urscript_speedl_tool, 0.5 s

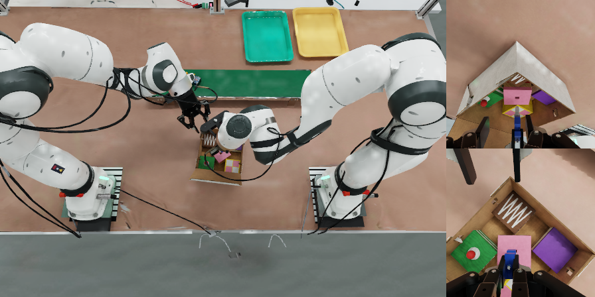R 6 992 348, -14 97 18, 81 1 59, 12. L -72 969 426, 39 78 -49, 78 0 63, 49. Camera 1124, 1 95 33, 100 -1 0

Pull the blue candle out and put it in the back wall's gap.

speedl(in_tool([-0.021, -0.017, 0.000, -0.03, -0.17, 0.42]), a=5) # right
rq_move(254) # right
speedl(in_tool([0.072, -0.050, -0.113, -0.01, 0.00, 0.01]), a=5) # left
rq_move(114) # left
